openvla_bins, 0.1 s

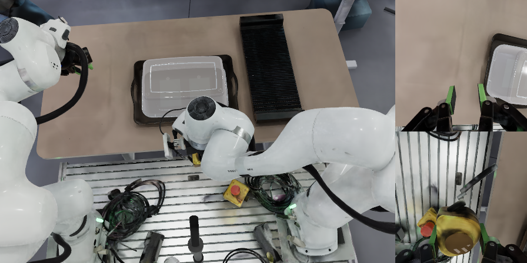R 17 81 1167, 2 41 91, -19 -89 40, 60. L -375 -210 1167, 23 9 97, 89 -43 -17, 39. Camera 1327, -2 -41 -91

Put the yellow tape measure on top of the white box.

124 107 124 128 128 128 59 128 128 128 128 128 128 117
